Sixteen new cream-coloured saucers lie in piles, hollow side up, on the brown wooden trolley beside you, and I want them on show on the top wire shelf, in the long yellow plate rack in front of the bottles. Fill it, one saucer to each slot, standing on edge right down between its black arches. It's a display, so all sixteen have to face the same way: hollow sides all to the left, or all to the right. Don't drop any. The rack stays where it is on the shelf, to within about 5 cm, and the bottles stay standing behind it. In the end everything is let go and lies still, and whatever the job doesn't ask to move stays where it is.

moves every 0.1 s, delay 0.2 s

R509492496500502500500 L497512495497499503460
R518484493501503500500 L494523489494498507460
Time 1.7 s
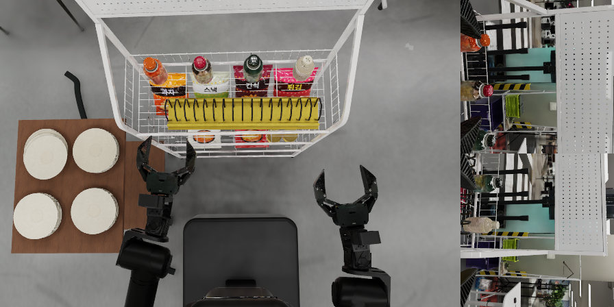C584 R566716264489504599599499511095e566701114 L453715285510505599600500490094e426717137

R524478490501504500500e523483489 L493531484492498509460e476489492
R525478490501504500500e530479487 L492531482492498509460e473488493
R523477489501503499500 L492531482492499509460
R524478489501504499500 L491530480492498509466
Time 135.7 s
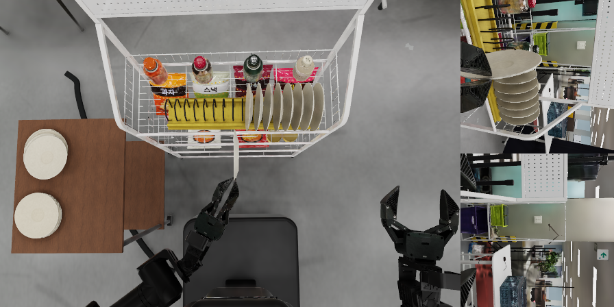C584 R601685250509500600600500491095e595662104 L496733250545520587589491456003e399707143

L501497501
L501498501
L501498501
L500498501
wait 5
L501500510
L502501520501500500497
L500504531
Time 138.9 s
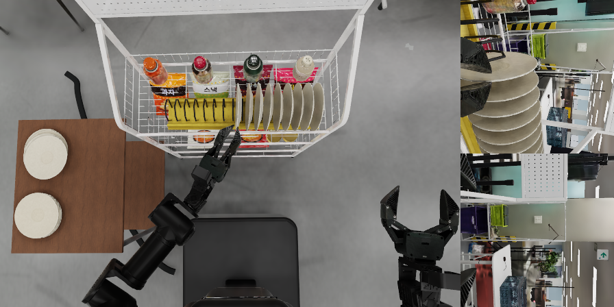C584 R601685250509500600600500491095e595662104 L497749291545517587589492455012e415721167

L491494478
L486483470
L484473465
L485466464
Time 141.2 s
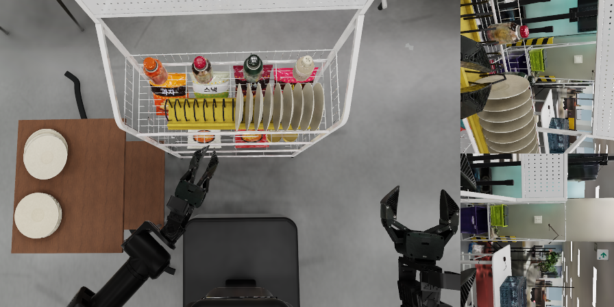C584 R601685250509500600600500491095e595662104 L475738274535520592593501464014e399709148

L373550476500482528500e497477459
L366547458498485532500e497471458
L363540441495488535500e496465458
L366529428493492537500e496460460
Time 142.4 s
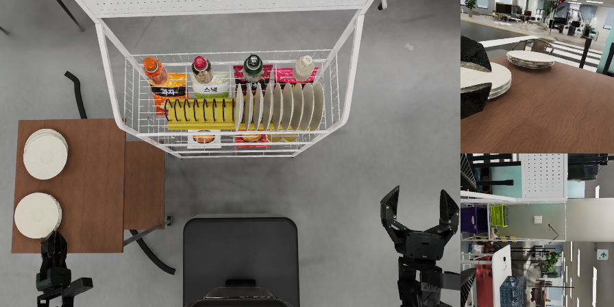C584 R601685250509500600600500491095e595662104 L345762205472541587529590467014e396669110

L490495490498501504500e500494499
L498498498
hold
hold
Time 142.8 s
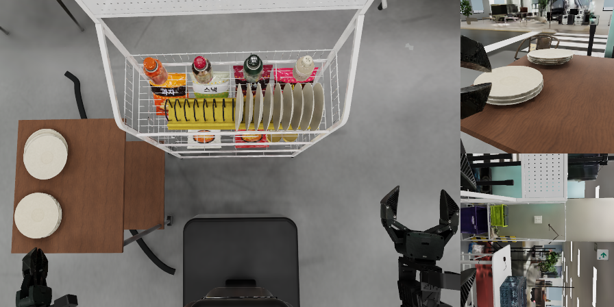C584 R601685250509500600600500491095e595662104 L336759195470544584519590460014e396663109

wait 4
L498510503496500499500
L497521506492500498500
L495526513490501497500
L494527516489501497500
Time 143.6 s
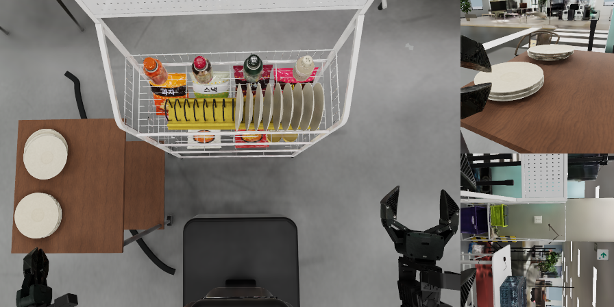C584 R601685250509500600600500491095e595662104 L336762195470548582519588456014e395663110

L493518517494500499500
L495510515
L495506513
L495503514
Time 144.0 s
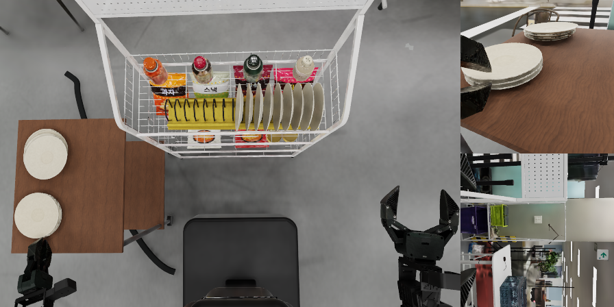C584 R601685250509500600600500491095e595662104 L334770201472558577521582446014e390665115

L496501511
L497501507
L498500504500500500485
L499500502500500500485
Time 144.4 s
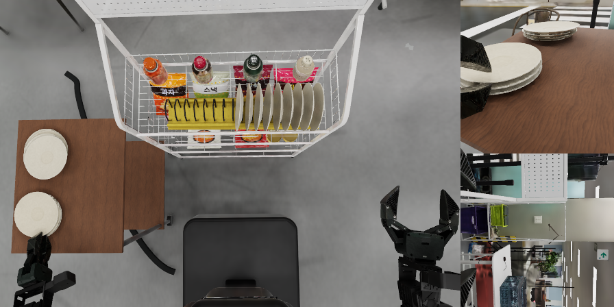C584 R601685250509500600600500491095e595662104 L332771206472558577521582446014e388667117

L499500502500500500491
hold
hold
hold
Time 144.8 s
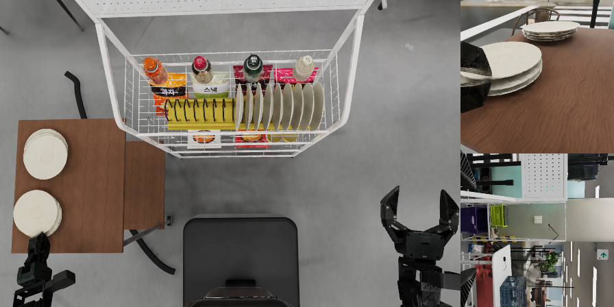C584 R601685250509500600600500491095e595662104 L332771206472558577521581446004e388668118

L500492500
L500484500
L499472500
L499465501
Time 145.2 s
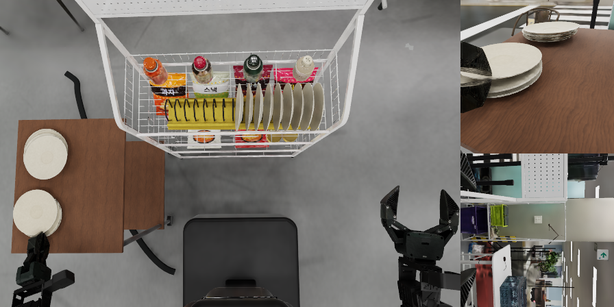C584 R601685250509500600600500491095e595662104 L332770206472558576521581446004e388666117

L500476502
L501491502
L502498501
L501499500
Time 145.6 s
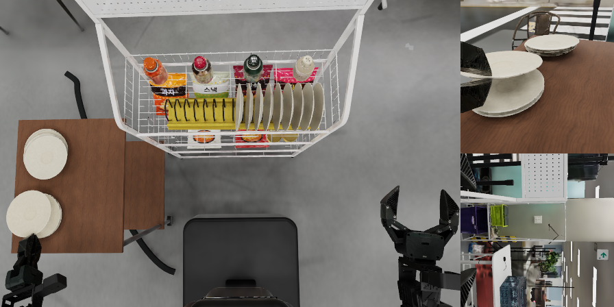C584 R601685250509500600600500491095e595662104 L332760206472558576521581446003e389661114

hold
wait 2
L507489500
L515480500
L530472501
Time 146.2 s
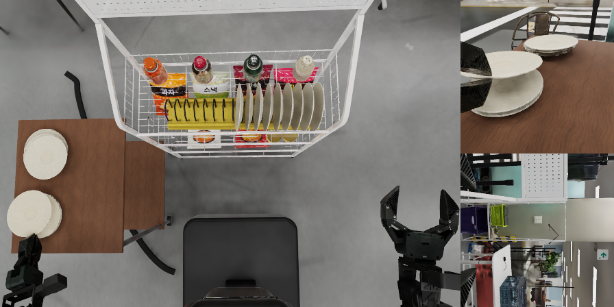C584 R601685250509500600600500491095e595662104 L332760206472558576521581446003e390660113

L540467502
L547465503
L547465503
L548466502
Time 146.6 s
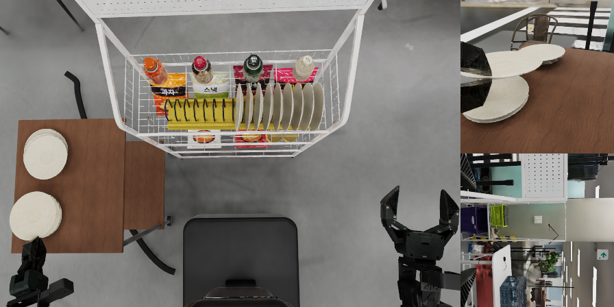C584 R601685250509500600600500491095e595662104 L344749206472558576522581446003e399652106

L547467502
L548467503
L548467502
L530480502e512474500
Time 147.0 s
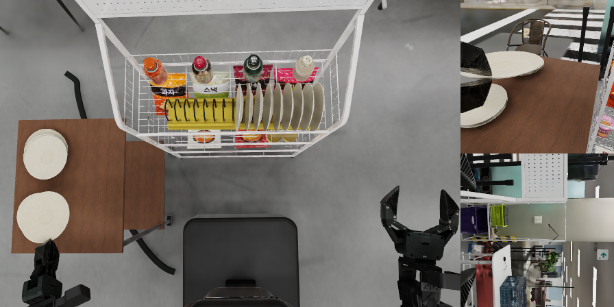C584 R601685250509500600600500491095e595662104 L362735206472558576522581446003e411642099

L511494502e497485504
L502502500
hold
hold
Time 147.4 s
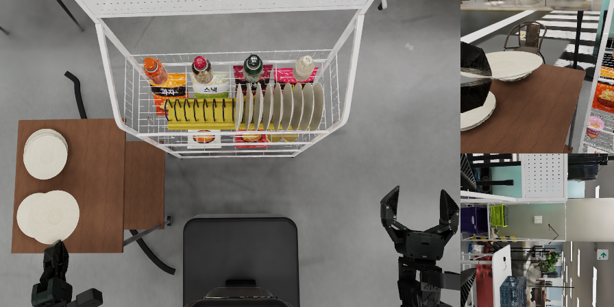C584 R601685250509500600600500491095e595662104 L372728206472558577521582446003e417634098

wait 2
L502501502501499498497e500503499
L509505506504498495497e498510499
L518510513507497490497e496519498
L528515520510496485497e494529498
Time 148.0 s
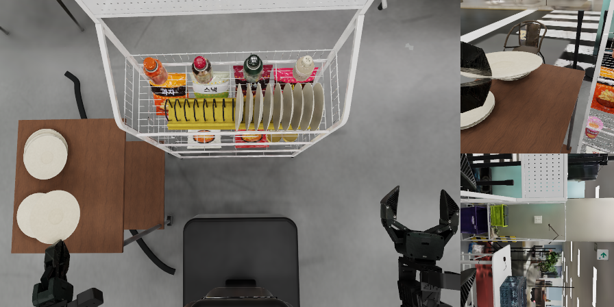C584 R601685250509500600600500491095e595662104 L373729207473558577523582447003e416636098

L536517527512495481497e493537499
L546517533513495476497e492544502
L555516538514495473497e491549505
L564513542514496471497e490552509
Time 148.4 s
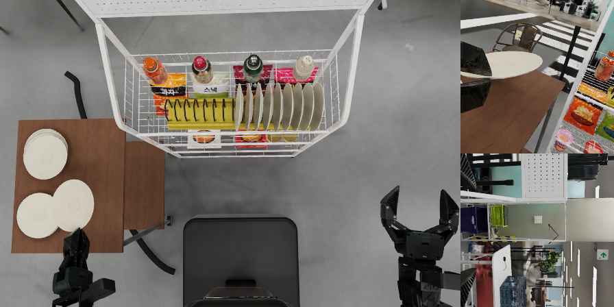C584 R601685250509500600600500491095e595662104 L385735216480551584545580461003e414648097

L572509544514498469497e490555514
L578504545513500469497e490555520
L582499543510502469497e490554525
L586494539508504469497e490550529
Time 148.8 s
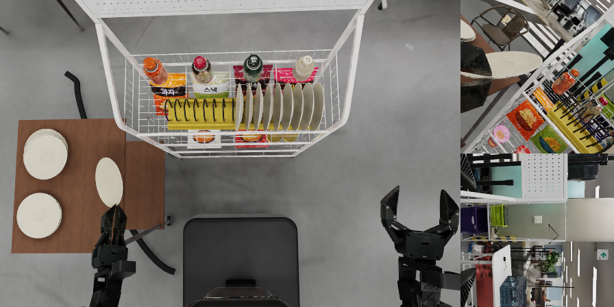C584 R601685250509500600600500491095e595662104 L411740234495539592577561479003e410668102

L586490533506505471497e491547532
L585488525504507474497e491542535
L582486518502509477497e491536536
L576487511501510480497e491531536
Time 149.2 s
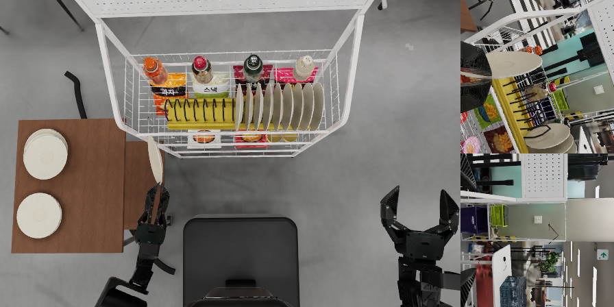C584 R601685250509500600600500491095e595662104 L445738249513527595594526480003e405688113

L568488505500510483497e492525534
L559491499498510486497e493520531
L549493496498509489497e494515527
L538495495498507493497e495511523
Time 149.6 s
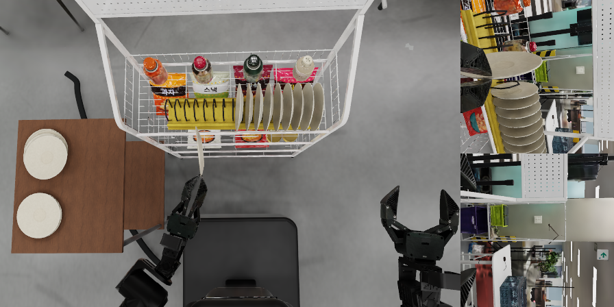C584 R601685250509500600600500491095e595662104 L475734253532521592594499467003e402699127

L527497496499505495497e496508517
L517497497500503497497e498505510
L507498499e499502504
L502498500
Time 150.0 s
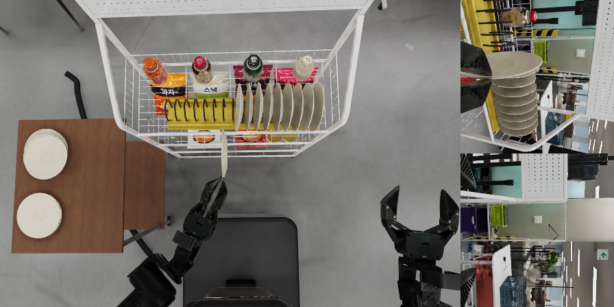C584 R601685250509500600600500491095e595662104 L488733251542520589591489459003e400703135

hold
hold
L501498501
hold
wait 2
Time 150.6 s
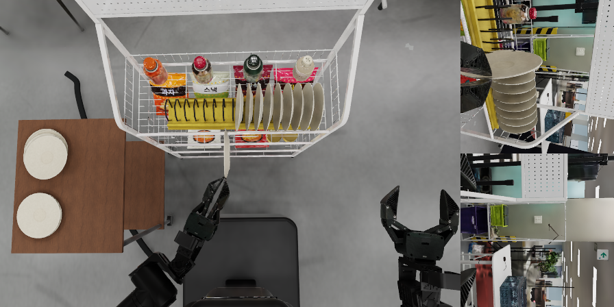C584 R601685250509500600600500491095e595662104 L489732251543519588590489459003e400704136

hold
L500501510
L500502519500501499497
L498504530
L498506536
L499505529
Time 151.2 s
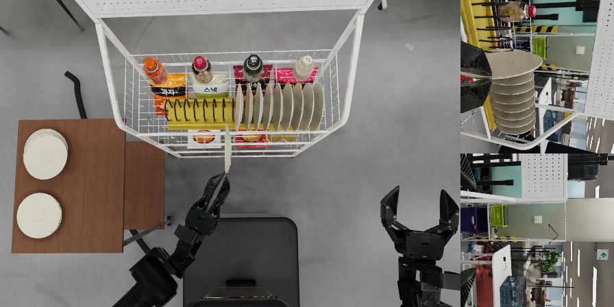C584 R601685250509500600600500491095e595662104 L490733256544519588590487458003e401706139

L499507528
L500510532
L498507528
L498510527
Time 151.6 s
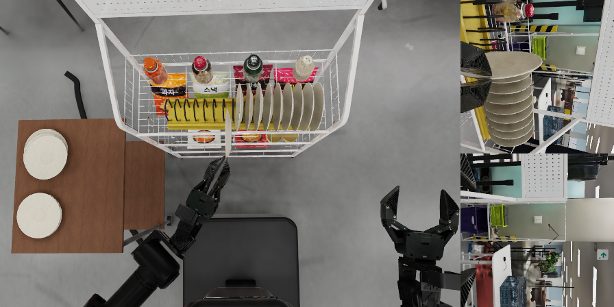C584 R601685250509500600600500491095e595662104 L490735268544519588590488458003e405712146

L499515531
L498513527
L498516525
L500522526
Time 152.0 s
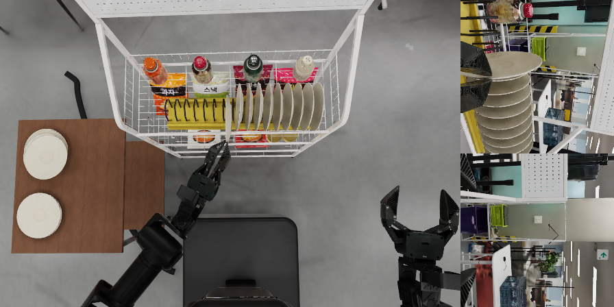C584 R601685250509500600600500491095e595662104 L490739279544519588590488458003e409717154

L499519522
L499516514
L500516511
L500515507
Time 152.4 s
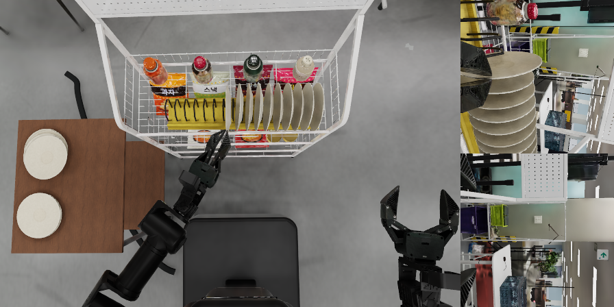C584 R601685250509500600600500491095e595662104 L490745288544519588590488458003e413719160

L499511504
L499505502500500501514
L500502501500500501512
L499501499500500500510
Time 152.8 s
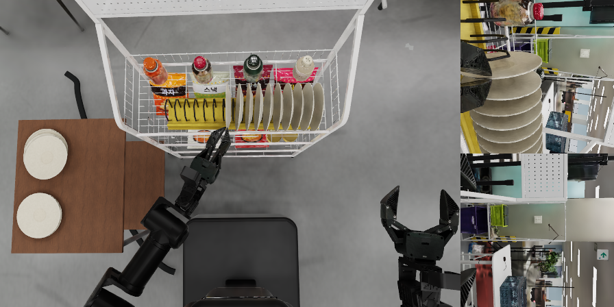C584 R601685250509500600600500491095e595662104 L490750290544519588590488458004e415720162

L499503498
L494498488
L489493479
L484482471
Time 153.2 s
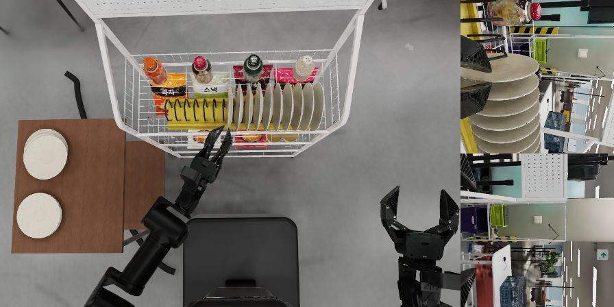C584 R601685250509500600600500491095e595662104 L490748290544518588590488458014e414720161

L483472466
L484465465
L485464466
L491479480
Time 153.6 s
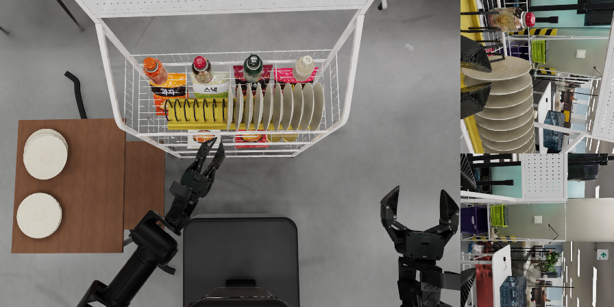C584 R601685250509500600600500491095e595662104 L484739279544518588590488458014e406715153

L497495492
L498505498
L498505499
L498505499
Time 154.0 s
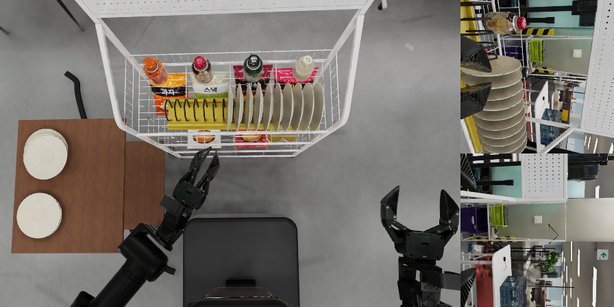C584 R601685250509500600600500491095e595662104 L482731272544518588590488458014e400709147

L498505499
L498504500
L499502500
hold
hold
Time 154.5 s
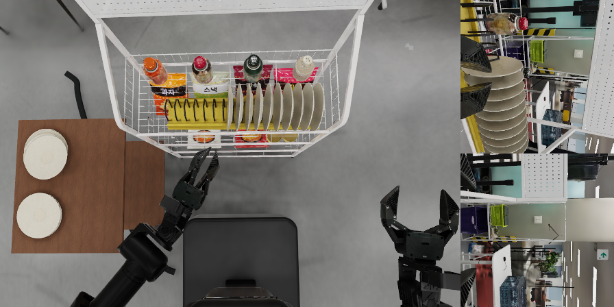C584 R601685250509500600600500491095e595662104 L481732272544518588590488458014e400709147

hold
L494503501500499502500e499499498
L476510505501495505500e500497493
L451519510503490510500e500495485
L427529509503486514500e501492478
L406535503503483519500e501488471
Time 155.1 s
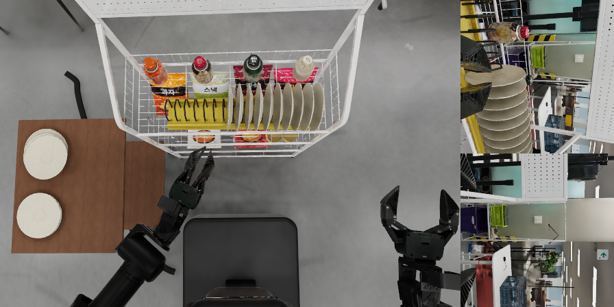C584 R601685250509500600600500491095e595662104 L474735273538520590592494462014e400708145

L389539491503482525500e501483467
L378539476502483530500e501478463
L372537460500486533500e501473461
L372531444497489536500e501468461
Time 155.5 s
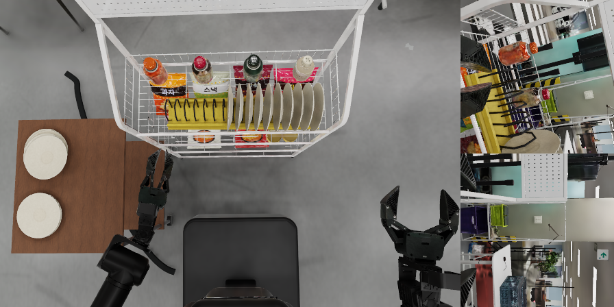C584 R601685250509500600600500491095e595662104 L435748272510522597596525485014e400702133

L375525430493492538500e500464462
L384516420490495537500e501460465
L394508414487498536500e501458469
L406501412485501533500e501458473
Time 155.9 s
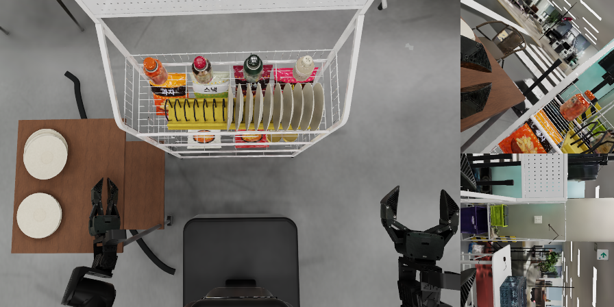C584 R601685250509500600600500491095e595662104 L385759247485526595571570493014e401690119

L418494416484503529500e501460478
L431490423484503524500e502463483
L446488435485503519500e502468487
L461489451488502514500e502476491
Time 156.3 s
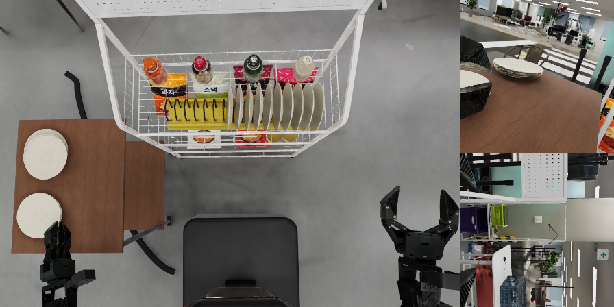C584 R601685250509500600600500491095e595662104 L350758213474536589534590474014e401674108

L477492471493501508500e501486495
L492497488497501503500e500494498
L499499497
hold
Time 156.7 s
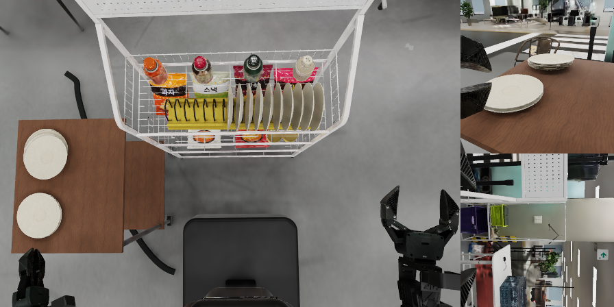C584 R601685250509500600600500491095e595662104 L336755195469544584518590460014e402665105

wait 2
L503510503498498499500
L504520505495496498500
L508527509494494497500
L508529511494493497500
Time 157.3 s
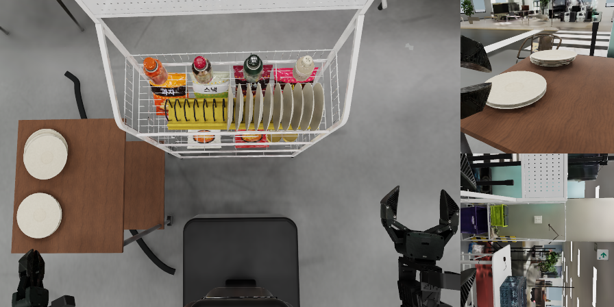C584 R601685250509500600600500491095e595662104 L336757195468547582519588457014e402666105

L507528515494494496500
L504527518494494496500
L499518519497496498500
L498510518
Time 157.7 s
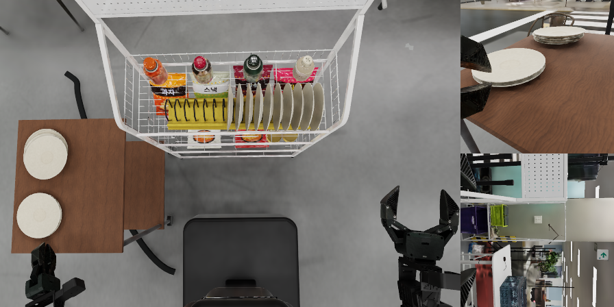C584 R601685250509500600600500491095e595662104 L337769198462557573527582450014e403671106

L494505515
L494504513
L497502510
L498501507
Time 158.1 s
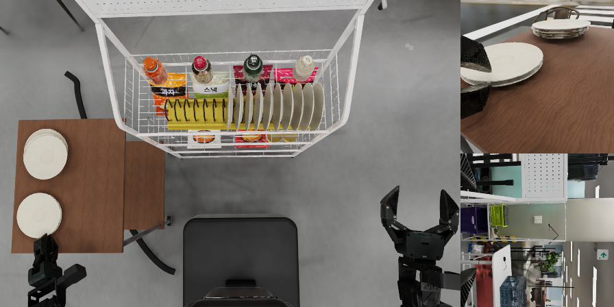C584 R601685250509500600600500491095e595662104 L335773205461558572529581450014e401676110

L499500504500500499486
L500500503500500499486
L500500502500500500491
hold
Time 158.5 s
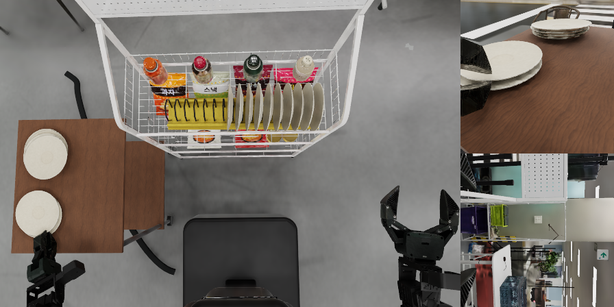C584 R601685250509500600600500491095e595662104 L335773207462558572529581449006e399677111

hold
hold
L501492501
L501484501
L499471500
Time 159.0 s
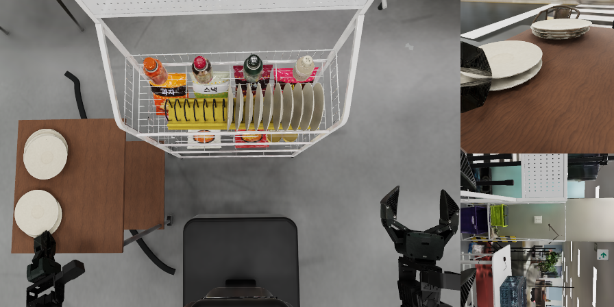C584 R601685250509500600600500491095e595662104 L335773207462559571529581449003e399677111

L499464500
L499476501
L500491501
hold
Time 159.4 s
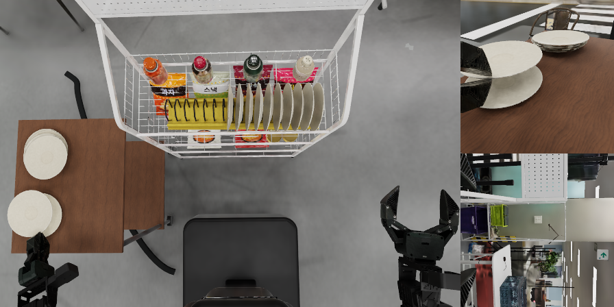C584 R601685250509500600600500491095e595662104 L335763207462559571529581449003e401672108

hold
L502502496
L504505491501500500497
L507512487
L507517485501500499497
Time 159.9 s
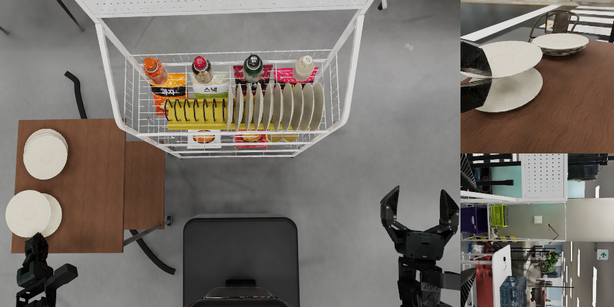C584 R601685250509500600600500491095e595662104 L335763206462558572529581450003e401671107

L505521489
L503522493502500500497
L502517498
L501511500
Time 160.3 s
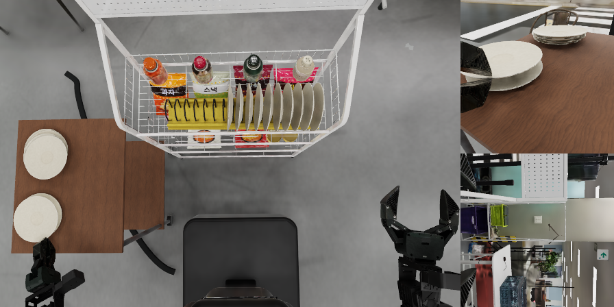C584 R601685250509500600600500491095e595662104 L337769201462557573530582451003e403673107

L500504502500500500514
L500501501500500500512
L500500501500500500510
hold
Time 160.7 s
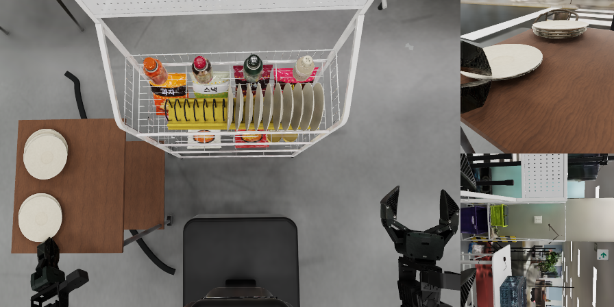C584 R601685250509500600600500491095e595662104 L338773201462557573530582452008e402676108

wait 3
L501500498
L502500496
L505500490
L508501485
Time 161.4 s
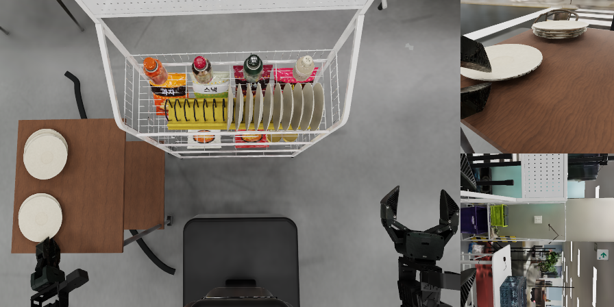C584 R601685250509500600600500491095e595662104 L338773201462557573530582452014e403675108

L509494481
L510486481
L507471483
L507460486
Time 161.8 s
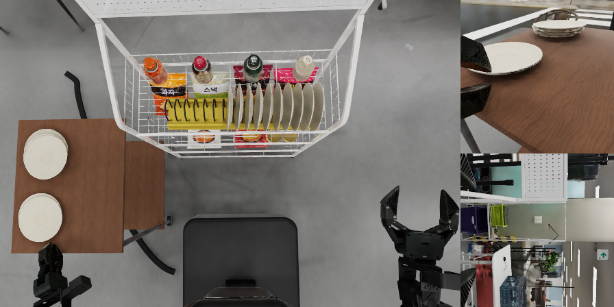C584 R601685250509500600600500491095e595662104 L341771196462557573530582452014e406672105

L504473492
L502491497
hold
hold
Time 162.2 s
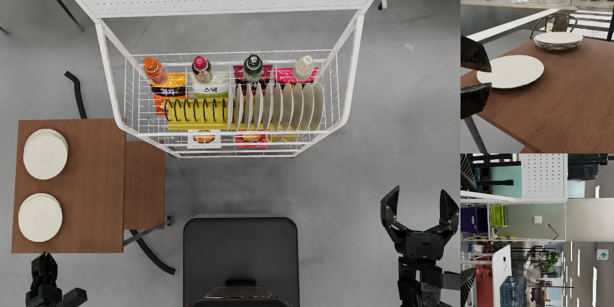C584 R601685250509500600600500491095e595662104 L343761192462556573530582452014e410664100

hold
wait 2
L497511505503500502500
L494521509505500504500
L493529515506500504500
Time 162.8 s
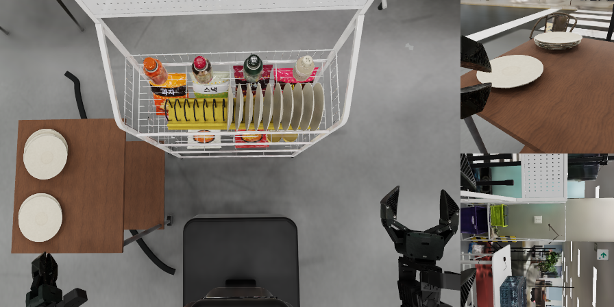C584 R601685250509500600600500491095e595662104 L343761192462556574529583452014e409665101

L490529518507499505500
L491522517504499503500
L493515514
L492507514
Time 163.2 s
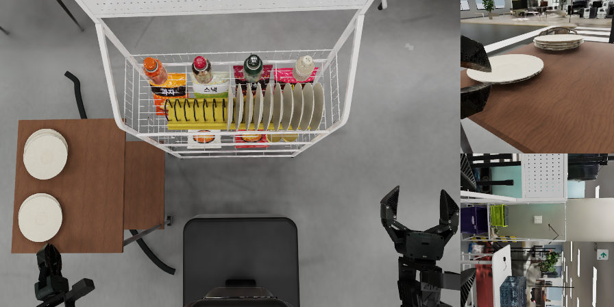C584 R601685250509500600600500491095e595662104 L340770197458547578524588460014e407676106

L492504515
L493501512
L496499509
L498500504500500500486
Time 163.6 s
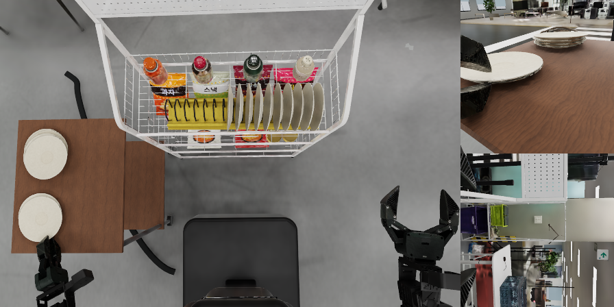C584 R601685250509500600600500491095e595662104 L337773203458547578524589460014e404681109

L499499503500500500486
L499499502500500500491
L499499502
L499499502
